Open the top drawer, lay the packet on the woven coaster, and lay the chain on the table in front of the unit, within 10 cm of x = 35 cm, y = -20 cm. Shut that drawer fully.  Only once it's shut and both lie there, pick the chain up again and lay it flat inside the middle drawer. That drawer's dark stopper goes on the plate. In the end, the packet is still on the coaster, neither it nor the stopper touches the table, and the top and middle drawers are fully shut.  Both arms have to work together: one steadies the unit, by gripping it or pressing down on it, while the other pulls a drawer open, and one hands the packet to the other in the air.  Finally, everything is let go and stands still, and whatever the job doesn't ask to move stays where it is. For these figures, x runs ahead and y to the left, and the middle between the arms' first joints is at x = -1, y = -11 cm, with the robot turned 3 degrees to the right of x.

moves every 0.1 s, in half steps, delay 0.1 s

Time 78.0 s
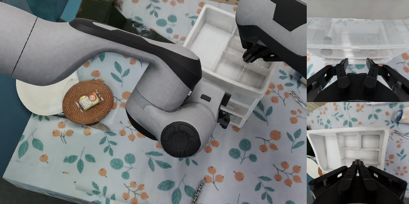C565 R554657354480597515586524455002e554554234 L538701344530578555588500452053e414598314

R493552469490496500499 L501492504
R493552469490496500499 L500486502
R493552469490496500499 L500490498
R493552469490496500499 L497492497
R493552469490496500499 L497492497
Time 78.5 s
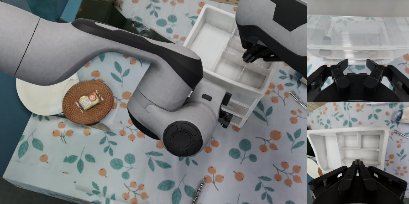C565 R554657354480597515586524455002e554554234 L538701345530578555588500453054e415599315

R493552469490496500499 L497492497
R493552469490496500499 L497494497
R493552469490496500499 L497494497
R493552469490496500499 L497494497
R493552469490496500499 L497494497
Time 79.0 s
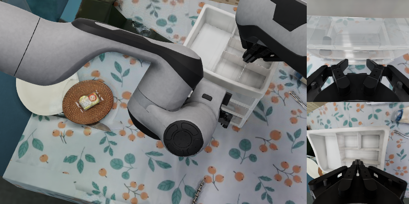C565 R554657354480597515586524455002e554554234 L538701345529578555588500453054e415599315

R493552469490496500499 L500494498
R493552469490496500499 L500494498
R493552469490496500499 L500494500
R493552469490496500499 L500494500
R493552469490496500499 L500496502
